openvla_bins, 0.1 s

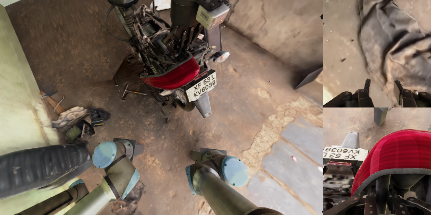R 62 -178 357, 4 33 94, -81 57 -16, 20. L -500 745 843, -1 30 95, 99 12 -3, 42. Camera 1220, -5 -33 -94

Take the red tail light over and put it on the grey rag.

106 129 132 125 124 128 0 117 109 123 130 131 139 121
